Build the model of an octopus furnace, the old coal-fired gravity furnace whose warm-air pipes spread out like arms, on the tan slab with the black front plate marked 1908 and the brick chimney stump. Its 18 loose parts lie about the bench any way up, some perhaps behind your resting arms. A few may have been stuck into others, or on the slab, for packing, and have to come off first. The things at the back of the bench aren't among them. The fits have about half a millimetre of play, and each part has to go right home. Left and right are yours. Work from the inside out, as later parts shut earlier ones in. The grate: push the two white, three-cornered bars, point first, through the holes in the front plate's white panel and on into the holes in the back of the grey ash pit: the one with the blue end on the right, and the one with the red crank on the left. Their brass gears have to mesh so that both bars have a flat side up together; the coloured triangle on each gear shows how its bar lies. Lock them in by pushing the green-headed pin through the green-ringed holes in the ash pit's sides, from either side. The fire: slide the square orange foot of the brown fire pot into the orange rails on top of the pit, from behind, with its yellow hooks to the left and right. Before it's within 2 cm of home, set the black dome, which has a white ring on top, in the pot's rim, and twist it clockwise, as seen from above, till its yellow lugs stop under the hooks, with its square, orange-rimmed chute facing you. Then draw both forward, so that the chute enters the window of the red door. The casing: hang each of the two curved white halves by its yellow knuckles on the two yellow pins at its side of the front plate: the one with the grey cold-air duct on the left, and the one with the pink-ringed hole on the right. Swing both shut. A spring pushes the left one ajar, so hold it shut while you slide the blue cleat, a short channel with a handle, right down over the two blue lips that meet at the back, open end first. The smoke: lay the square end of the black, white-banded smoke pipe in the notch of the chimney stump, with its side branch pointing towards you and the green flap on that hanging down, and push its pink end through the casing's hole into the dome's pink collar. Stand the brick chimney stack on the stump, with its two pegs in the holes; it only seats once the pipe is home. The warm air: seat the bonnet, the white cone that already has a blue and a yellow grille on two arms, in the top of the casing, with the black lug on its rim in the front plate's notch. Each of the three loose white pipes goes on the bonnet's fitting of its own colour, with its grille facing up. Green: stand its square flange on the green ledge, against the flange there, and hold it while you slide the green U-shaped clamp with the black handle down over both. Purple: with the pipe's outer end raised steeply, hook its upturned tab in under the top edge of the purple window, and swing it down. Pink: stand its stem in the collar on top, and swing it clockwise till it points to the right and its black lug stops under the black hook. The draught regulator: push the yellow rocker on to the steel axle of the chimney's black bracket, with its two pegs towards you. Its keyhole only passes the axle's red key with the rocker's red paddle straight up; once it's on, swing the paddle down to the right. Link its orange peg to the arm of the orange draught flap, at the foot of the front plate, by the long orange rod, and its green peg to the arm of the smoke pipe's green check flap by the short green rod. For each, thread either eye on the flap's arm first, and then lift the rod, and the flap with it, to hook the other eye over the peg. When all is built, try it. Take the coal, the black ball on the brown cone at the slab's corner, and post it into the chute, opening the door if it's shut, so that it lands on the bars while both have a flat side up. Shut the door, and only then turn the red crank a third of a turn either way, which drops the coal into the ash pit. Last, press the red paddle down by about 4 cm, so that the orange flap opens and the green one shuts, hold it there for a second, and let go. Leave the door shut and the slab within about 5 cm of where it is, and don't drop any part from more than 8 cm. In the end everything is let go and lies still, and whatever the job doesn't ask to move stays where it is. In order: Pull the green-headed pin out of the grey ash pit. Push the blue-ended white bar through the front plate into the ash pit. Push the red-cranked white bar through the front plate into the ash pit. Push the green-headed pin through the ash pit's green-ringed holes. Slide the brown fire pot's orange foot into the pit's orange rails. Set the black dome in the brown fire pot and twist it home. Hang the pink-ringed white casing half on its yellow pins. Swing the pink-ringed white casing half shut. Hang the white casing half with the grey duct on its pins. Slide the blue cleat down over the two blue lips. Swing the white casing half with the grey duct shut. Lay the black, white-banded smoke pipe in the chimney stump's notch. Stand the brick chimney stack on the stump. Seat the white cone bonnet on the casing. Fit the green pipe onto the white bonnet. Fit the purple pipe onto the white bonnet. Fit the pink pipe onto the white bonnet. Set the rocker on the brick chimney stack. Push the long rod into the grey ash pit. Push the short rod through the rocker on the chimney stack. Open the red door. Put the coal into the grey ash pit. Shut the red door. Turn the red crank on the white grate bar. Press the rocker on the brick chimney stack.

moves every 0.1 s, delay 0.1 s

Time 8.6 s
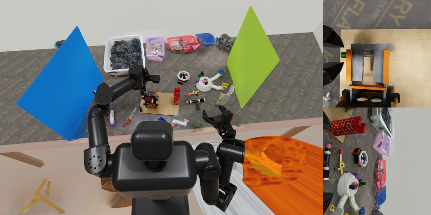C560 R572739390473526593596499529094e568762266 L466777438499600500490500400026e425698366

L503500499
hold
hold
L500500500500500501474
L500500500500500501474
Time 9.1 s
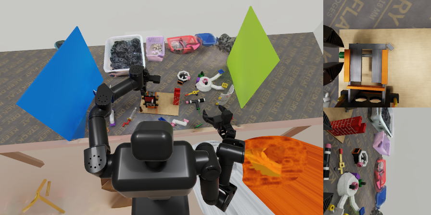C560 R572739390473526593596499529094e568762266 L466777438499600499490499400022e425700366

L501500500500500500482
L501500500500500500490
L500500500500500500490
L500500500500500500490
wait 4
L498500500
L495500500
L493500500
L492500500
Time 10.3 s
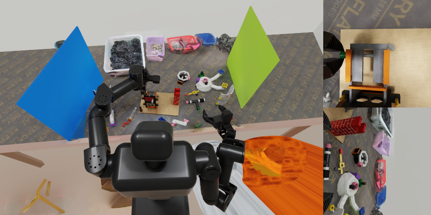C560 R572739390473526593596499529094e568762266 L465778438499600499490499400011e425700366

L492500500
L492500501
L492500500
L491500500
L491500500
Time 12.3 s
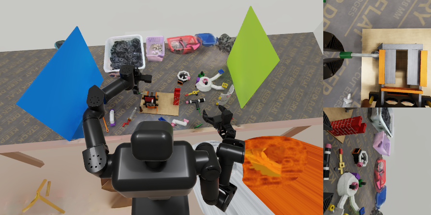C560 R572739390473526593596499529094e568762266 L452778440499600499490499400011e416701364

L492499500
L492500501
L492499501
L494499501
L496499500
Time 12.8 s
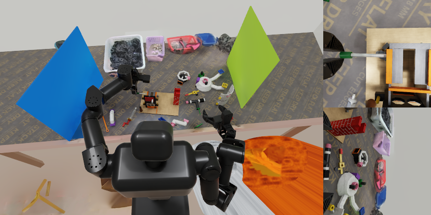C560 R572739390473526593596499529094e568762266 L449778440499600499490499400011e414701364

L498499500
L498500500
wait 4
L485502497502504500490
L471505494504509500490
L467506493504509500490
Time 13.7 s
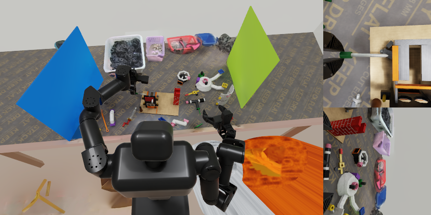C560 R572739390473526593596499529094e568762266 L445778439499600502486501401011e409700362

L472508490505510500490
L472509489506511500490
L472510488504510500490
L485506492502506500490
L488505494502505500490
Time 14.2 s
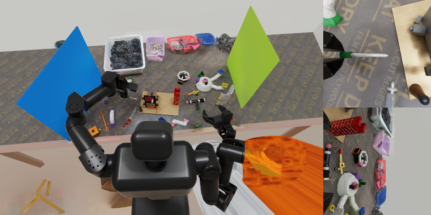C560 R572739390473526593596499529094e568762266 L429782436500599510470510405011e392701354

L488506495503506500490
L485506494502504500490
L490505494501504500490
L492504496501503500490
L493504497501503500490
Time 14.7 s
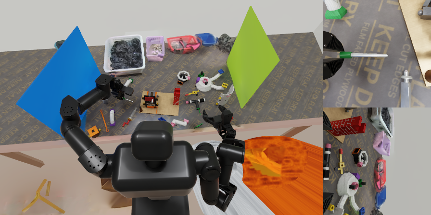C560 R572739390473526593596499529094e568762266 L423784433501599514462514409011e386701349

L494504497501503500490
L494504496501502500490
L494504496501502500490
L495503497
L498502498
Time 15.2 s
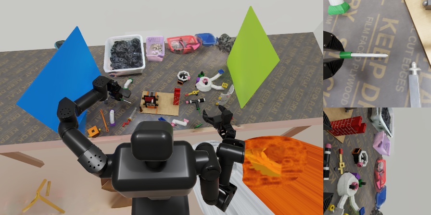C560 R572739390473526593596499529094e568762266 L420785432501599516459515410011e384701347

hold
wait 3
L500504500501501501490
L500507500501501502490
L500506499
L500506500501500502490
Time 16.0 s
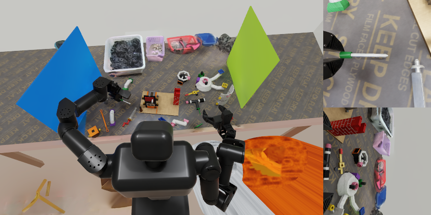C560 R572739390473526593596499529094e568762266 L419787432500599517458515411011e383702347

L501507501
L503506499501500501490
L502506500501500502490
L502506500501500502490
L502505500
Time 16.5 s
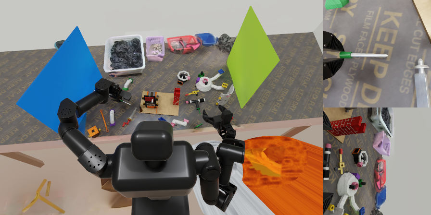C560 R572739390473526593596499529094e568762266 L419789432497598519458516411011e384702347

L502504500500501501490
L502504501501501501490
L501505500501500502490
L500500500500500500490
L500500500500500500490
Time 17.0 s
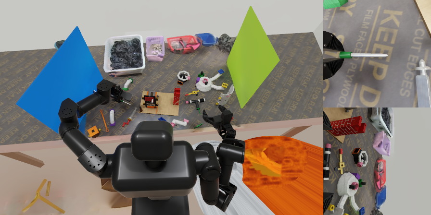C560 R572739390473526593596499529094e568762266 L419791433495598521457517411011e384703347

hold
hold
hold
L500500500500500500518
L500500500500500500518
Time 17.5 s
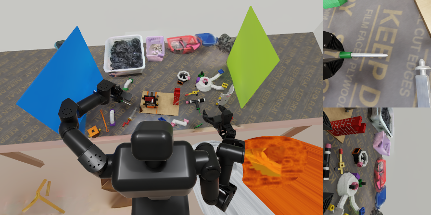C560 R572739390473526593596499529094e568762266 L419791433495598521457517411012e384703347

L500500500500500500515
L500500500500500500506
hold
hold
hold
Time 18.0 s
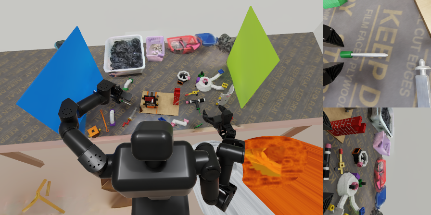C560 R572739390473526593596499529094e568762266 L419791433495598521457517411027e384703347

hold
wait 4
L501493499
L501485497
L501480497
L501479497
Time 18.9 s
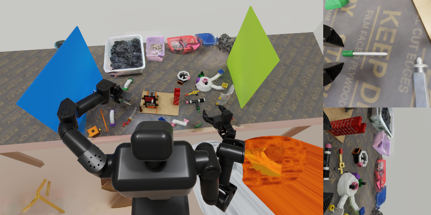C560 R572739390473526593596499529094e568762266 L419788432495598521457517411027e383702346

L502480497
L501480497
L501487499
L501495501
hold
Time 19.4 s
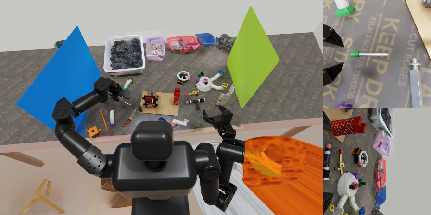C560 R572739390473526593596499529094e568762266 L419780430495598521457517411027e381699344

hold
L509496488498498494500
L517492475496496487500
L513493480497497490500
L513494480497497490500
L519493474496497487500
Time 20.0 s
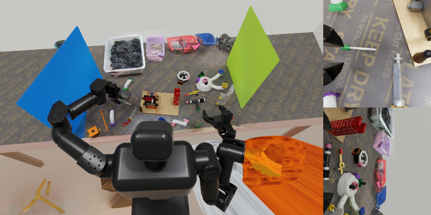C560 R572739390473526593596499529094e568762266 L425778423508598516463518409027e377699340

L513494480497497490500
L514494480497497490500
L518492474496496487500
L513494480497497490500
L514495480497498490500
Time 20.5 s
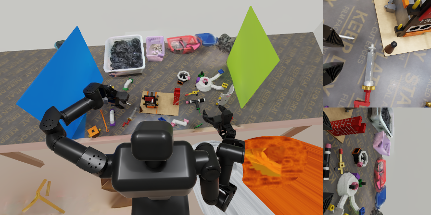C560 R572739390473526593596499529094e568762266 L432774410527596510473518405027e371699332

L518494474496496487500
L512496480497497490500
L513499479497497490500
L519500473496496486500
L513501479497498490500
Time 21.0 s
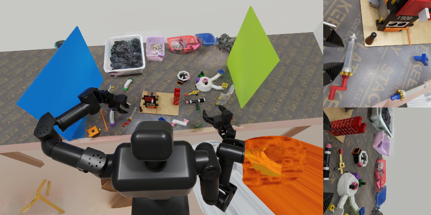C560 R572739390473526593596499529094e568762266 L441772397548587506484515403027e366701323

L513505479497498491500
L518507475496496487500
L513508477496497490500
L512509477496497490500
L518509474495497487500
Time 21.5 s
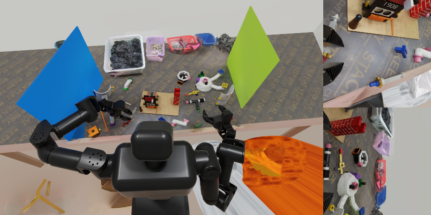C560 R572739390473526593596499529094e568762266 L447774388562579504491512401027e364703316

L512510477495498491500
L512509478496497491500
L514507478497496489500
L512511476495497490500
L507507486497499495500
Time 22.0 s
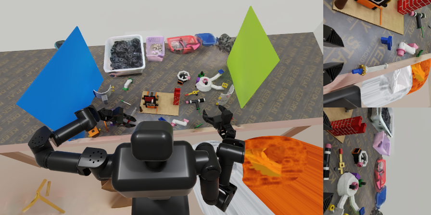C560 R572739390473526593596499529094e568762266 L454778377576566503498506400027e362705310

L506505489498499496500
L507503490499498495500
L506505488498499495500
L505504490498499495500
L504504493498499496500
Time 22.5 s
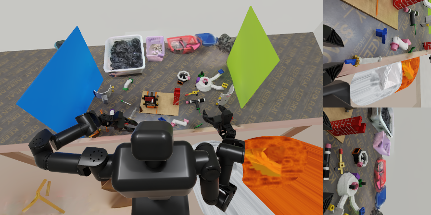C560 R572739390473526593596499529094e568762266 L458780371582558502501503400027e361706308

L502505494498499497500
L503503494499499498500
L503503494499499498500
L503502494499499497500
L501502496
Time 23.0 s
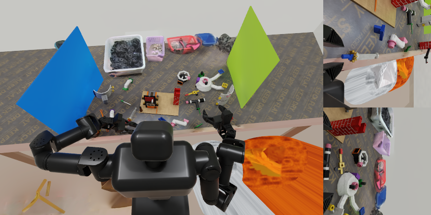C560 R572739390473526593596499529094e568762266 L460781368584554502502501400027e361707307

L499502499
hold
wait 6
L507506500499500501500
L514511501
L517511499499501501500
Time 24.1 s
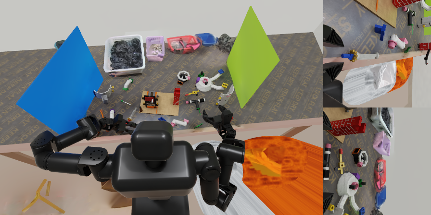C560 R572739390473526593596499529094e568762266 L461783368584554503503500400027e362708308

L511508498
L509506499
L509506499
L508505499
L506504499
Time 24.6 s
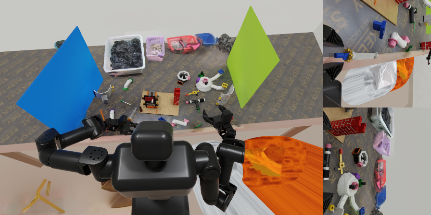C560 R572739390473526593596499529094e568762266 L467787368584555502503499400027e363710312

L506504499
L506505499
L507505499
L505503499
L502502499
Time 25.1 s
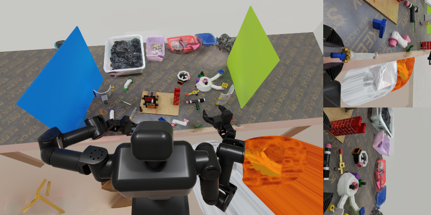C560 R572739390473526593596499529094e568762266 L469788368584555502503499400027e364711314

hold
hold
hold
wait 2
L501500500500500500472
L501500500500500500472
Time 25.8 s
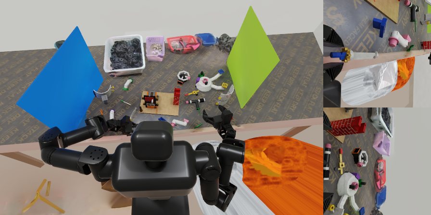C560 R572739390473526593596499529094e568762266 L469788368584555502503499400023e364712314

L500500500500500500481
L500500500500500500490
L500500500500500500490
L500500500500500500490
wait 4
L500480500499496499490
L499460501498492498490
L501460503499487495490
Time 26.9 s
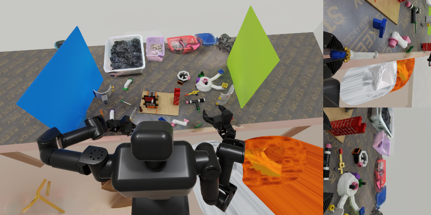C560 R572739390473526593596499529094e568762266 L469782367584554505509496400010e363710311

L502474504498484494490
L503488500495483494490
L505493501495483494490
L506496501495483494490
L507497502496483494490
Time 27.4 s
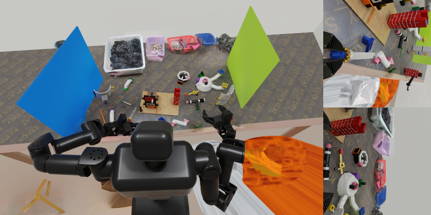C560 R572739390473526593596499529094e568762266 L470775370584548527536489407010e361706304

L507497501495482494490
L507498501495482494490
L508497502496483493490
L509498501495483493490
L509498501495483493490
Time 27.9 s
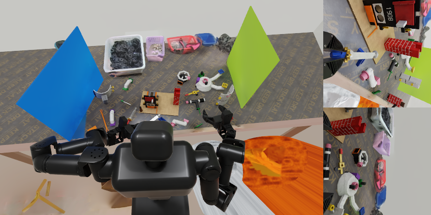C560 R572739390473526593596499529094e568762266 L472775373575543551563477426010e361709303

L509497501495483493490
L509497501495483493490
L510497501495484493490
L510498501495483493490
L509498501495483493490e513531511
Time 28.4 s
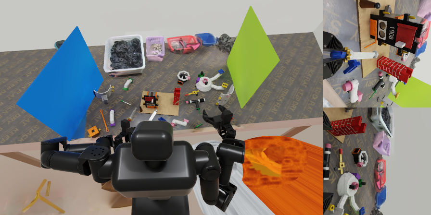C560 R572739390473526593596499529094e568762266 L475775375559541570581464453010e364717309

L508501500495484493490e515534508
L506503502496483493490
L504509502496482494490
L503512502496483494490
L502508502498490496490
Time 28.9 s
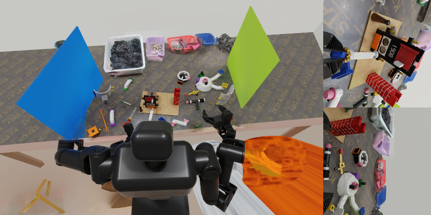C560 R572739390473526593596499529094e568762266 L477777376538543582587453484010e373733314

L502502506499497498490
L500499510
L501496511
L501497510501499499490
L501497510
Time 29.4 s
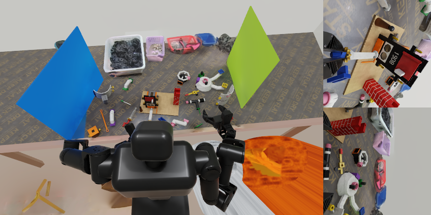C560 R572739390473526593596499529094e568762266 L478780378534544583586451491010e377738316

L501497510
L501496510
L501496506
L500497503
L500497502
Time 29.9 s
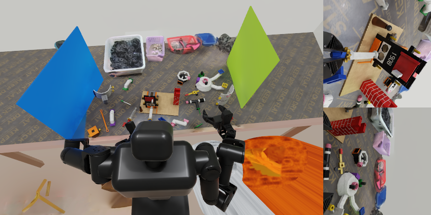C560 R572739390473526593596499529094e568762266 L478780381534544583586450491010e377738318

L500497502
L500497502
L500497502
L500498502
L500498502
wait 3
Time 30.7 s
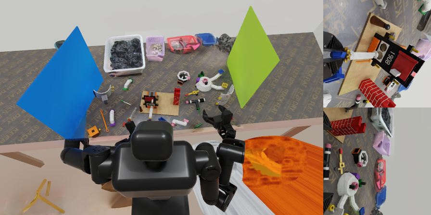C560 R572739390473526593596499529094e568762266 L478779382534543583586450491010e377738318

hold
L501500502
L502499505
L502498506
L502498506
L502499507
L502500506
